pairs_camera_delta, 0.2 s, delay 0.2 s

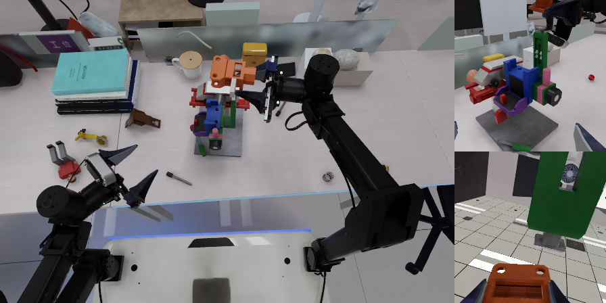R 31 -165 577, -99 -13 8, -15 96 -24, 46. L -206 22 578, 74 -62 27, 67 69 -27, 86. Camera 793, 1 -39 -92

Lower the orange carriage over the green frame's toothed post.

R: position x=-12 y=+11 z=+5 rotation rx=-8.1 ry=-2.4 rz=-4.5 grip=-46 | L: position x=+0 y=+0 z=+0 rotation rx=-0.1 ry=+0.0 rz=+0.0 grip=+1
